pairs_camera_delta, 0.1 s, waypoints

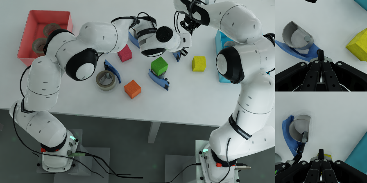R 286 -316 1313, 9 59 80, 97 -25 7, 0. L 231 -227 1328, 37 3 93, 69 67 -29, 0. Camera 1195, 1 -40 -92

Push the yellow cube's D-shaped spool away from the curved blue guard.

R: position x=-37 y=-2 z=+17 rotation rx=-0.4 ry=-0.1 rz=+6.1 | L: position x=-4 y=+4 z=+6 rotation rx=-0.3 ry=-1.0 rz=+0.3 grip=-1
